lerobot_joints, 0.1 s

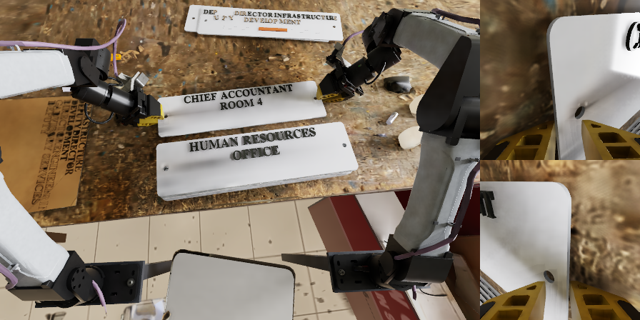R joints -6 142 116 -73 -37 -15, 449 -258 17, -7 61 -79, 9 -79 -61, 17. L joints -1 121 79 -42 38 -10, 394 201 17, 6 -62 -79, 9 -78 62, 19. Camera 54 4 554, 36 -3 -93, -4 -100 2
{"right_j1.pos": -5.9, "right_j2.pos": 142.4, "right_j3.pos": 116.0, "right_j4.pos": -73.0, "right_j5.pos": -36.8, "right_j6.pos": -15.4, "right_grip.pos": 18, "left_j1.pos": -1.2, "left_j2.pos": 120.7, "left_j3.pos": 78.7, "left_j4.pos": -42.3, "left_j5.pos": 37.7, "left_j6.pos": -9.6, "left_grip.pos": 20}

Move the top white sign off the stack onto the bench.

{"right_j1.pos": -7.2, "right_j2.pos": 143.0, "right_j3.pos": 118.6, "right_j4.pos": -76.0, "right_j5.pos": -34.2, "right_j6.pos": -16.5, "right_grip.pos": 19, "left_j1.pos": -0.4, "left_j2.pos": 120.3, "left_j3.pos": 79.9, "left_j4.pos": -45.1, "left_j5.pos": 35.3, "left_j6.pos": -8.9, "left_grip.pos": 20}
